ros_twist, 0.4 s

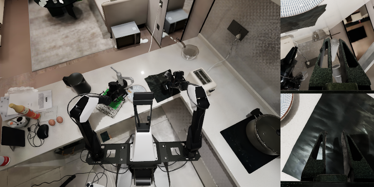R 477 -178 117, 50 57 -66, 72 -70 -6, 20. L 419 121 143, 67 -46 -58, 71 61 35, 10. Camera -96 26 1042, 46 -1 -89, -2 -100 0

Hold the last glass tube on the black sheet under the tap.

right_twist: {linear: {x: 0.053, y: -0.131, z: -0.009}, angular: {x: -0.16, y: 0.15, z: -0.39}}
right_gripper: {position: 0.022}
left_twist: {linear: {x: 0.000, y: 0.001, z: -0.001}, angular: {x: 0.03, y: -0.01, z: 0.00}}
left_gripper: {position: 0.000}
